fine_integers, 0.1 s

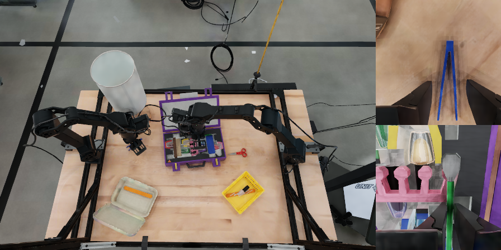R 99 -29 50, 0 0 -100, 99 12 0, 5. L 71 279 15, 0 -1 -100, -77 -64 1, 31. Camera -299 4 1055, 41 1 -91, 1 -100 -1
9947,-2897,4994,20837,23475,4,542,7052,27946,1466,28393,-13245,46,3073

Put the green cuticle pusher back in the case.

9946,-2897,5001,20839,23477,10,0,7055,27933,1137,28435,-13236,37,3036
